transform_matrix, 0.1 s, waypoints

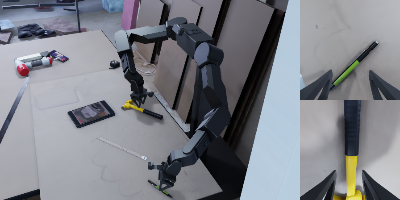R 318 -29 56, -9 12 -99, 78 63 0, 44. L 433 603 47, 39 -11 -92, -32 -95 -2, 63. Camera 832 1541 1220, -28 -77 -56, -94 34 0
right matrix: -0.619 0.780 -0.094 0.318 0.771 0.626 0.120 -0.029 0.152 0.002 -0.988 0.056; gripper: 0.044
left matrix: 0.864 -0.324 0.386 0.433 -0.305 -0.946 -0.111 0.603 0.401 -0.022 -0.916 0.047; gripper: 0.063

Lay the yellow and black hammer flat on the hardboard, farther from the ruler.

right matrix: -0.599 0.795 -0.100 0.321 0.786 0.607 0.119 -0.025 0.155 -0.007 -0.988 0.034; gripper: 0.045
left matrix: 0.872 -0.341 0.352 0.433 -0.319 -0.940 -0.120 0.605 0.372 -0.008 -0.928 0.025
